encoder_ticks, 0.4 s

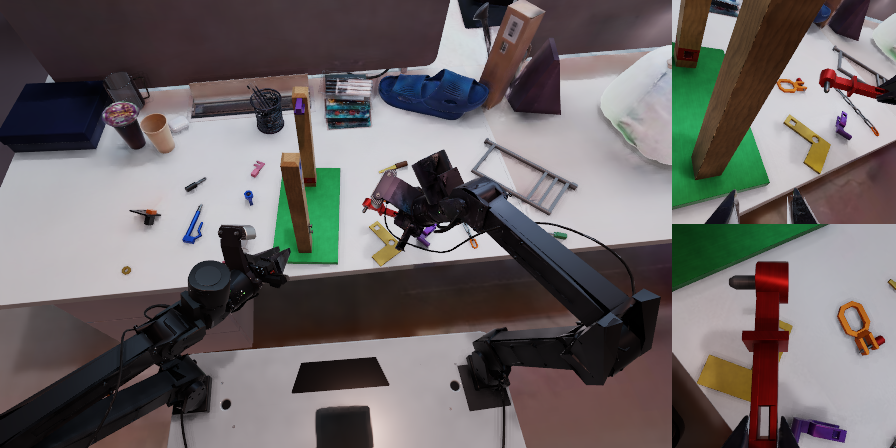R joints 24 71 64 -48 -4 -32, 291 -150 164, 45 30 -84, 80 -56 23, 12. L joints -50 37 24 -5 -9 -32, 216 101 184, 72 -61 -34, -42 -77 49, 24. Camera -145 8 863, 52 -3 -85, -8 -100 -2
2325,2860,2775,1506,2005,1679,12,1480,2474,2319,1988,1941,1678,24

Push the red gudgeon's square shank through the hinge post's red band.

2609,2892,2878,1440,2145,1733,0,1477,2475,2324,1995,1936,1677,23
